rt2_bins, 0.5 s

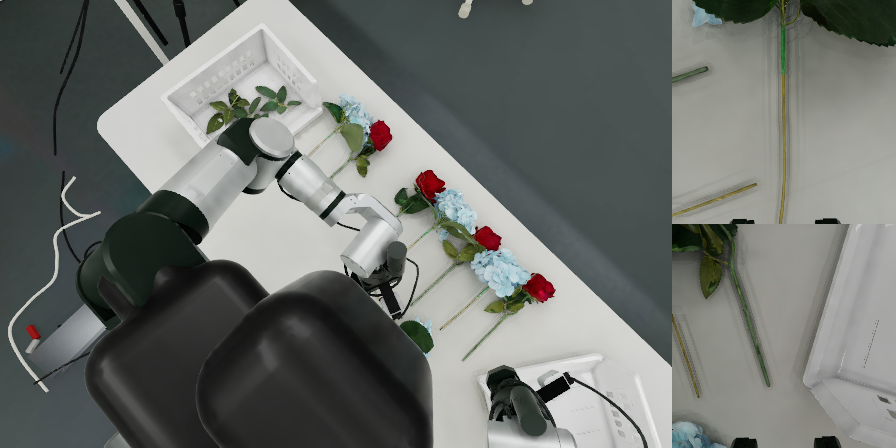R 280 -371 218, 33 -9 -94, -27 -96 0, 23. L 244 -28 138, -11 -29 -95, -93 36 0, 24. Camera 153 20 1056, 13 13 -98, 72 -69 0

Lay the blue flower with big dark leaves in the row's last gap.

0 128 128 128 128 128 128 185 126 123 110 129 129 126 185
